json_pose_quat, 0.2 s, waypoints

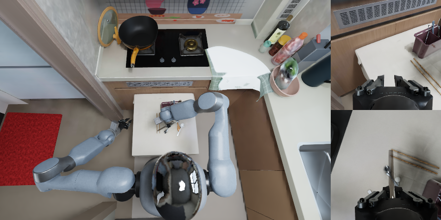R 387 1 185, 0 -2 -100, 93 36 0, 11. L 437 300 215, 62 -35 -71, -49 -87 0, 23. Camera 64 31 1416, 35 -2 -94, -3 -100 1
{"right": {"position": [0.387, 0.001, 0.185], "rotation": [0.007, 0.566, 0.824, -0.007], "gripper": 0.011}, "left": {"position": [0.437, 0.300, 0.215], "rotation": [0.098, 0.893, -0.236, 0.371], "gripper": 0.023}}

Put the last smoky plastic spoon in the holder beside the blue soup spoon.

{"right": {"position": [0.420, -0.013, 0.198], "rotation": [0.038, 0.526, 0.849, -0.022], "gripper": 0.000}, "left": {"gripper": 0.024}}
